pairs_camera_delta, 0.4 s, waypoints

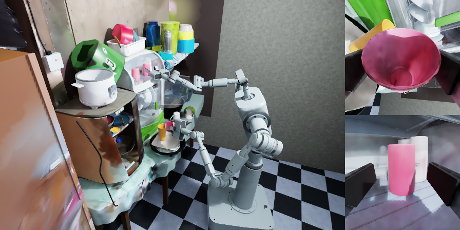R -191 -399 1812, -62 -44 66, 79 -30 54, 82. L -19 87 1717, -54 -18 82, 13 -98 -13, 76. Base. Camera 1238, 0 -85 -52

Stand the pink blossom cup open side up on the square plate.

R: position x=+0 y=+0 z=+0 rotation rx=-0.1 ry=+0.1 rz=+0.0 grip=-2 | L: position x=+6 y=+9 z=+24 rotation rx=-15.5 ry=-1.4 rz=+15.7 grip=-4 | base forward=+0 left=+0 turn_left=+0.0
